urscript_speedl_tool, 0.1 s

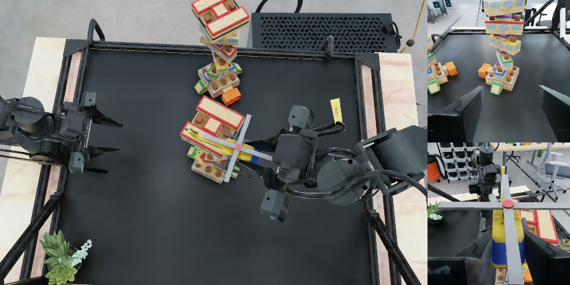R 60 570 144, -85 43 31, 33 -3 94, 28. L -236 759 234, 94 33 -6, -6 -1 -100, 56. Camera 959, 0 96 28, 100 0 0

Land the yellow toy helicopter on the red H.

speedl(in_tool([0.105, 0.123, 0.161, -0.48, -0.02, 0.32]), a=5) # right
rq_move(255) # right
speedl(in_tool([0.000, 0.000, 0.000, 0.00, 0.00, 0.00]), a=5) # left
rq_move(72) # left
